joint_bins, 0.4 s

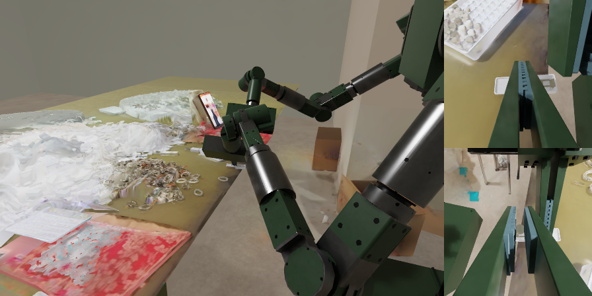R joints 143 -91 -121 -70 65 92 -60, 468 45 55, -7 69 -72, 98 19 8, 8. L joints -117 -72 142 -107 -50 60 25, 496 55 24, 19 -75 -64, -98 -18 -7, 0. Camera 254 809 392, 33 -87 -38, -94 -35 0

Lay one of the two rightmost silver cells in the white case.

124 128 126 133 126 122 122 16 128 128 128 128 128 128 128 0
